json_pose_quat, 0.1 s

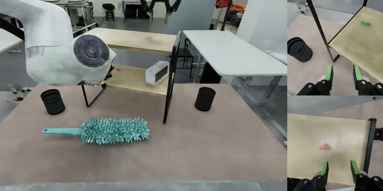R 530 -81 558, 25 -3 -97, -14 -99 0, 48. L 480 179 333, 72 29 -64, 37 -93 0, 43. Camera -74 -9 674, 80 -3 -60, -3 -100 2
{"right": {"position": [0.530, -0.081, 0.558], "rotation": [0.007, 0.989, -0.069, 0.128], "gripper": 0.048}, "left": {"position": [0.480, 0.179, 0.333], "rotation": [0.080, -0.888, -0.173, -0.419], "gripper": 0.043}}

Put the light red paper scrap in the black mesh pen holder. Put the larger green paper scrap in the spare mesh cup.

{"right": {"position": [0.539, -0.058, 0.554], "rotation": [0.009, 0.989, -0.070, 0.127], "gripper": 0.049}, "left": {"position": [0.483, 0.177, 0.332], "rotation": [0.075, -0.882, -0.149, -0.440], "gripper": 0.042}}
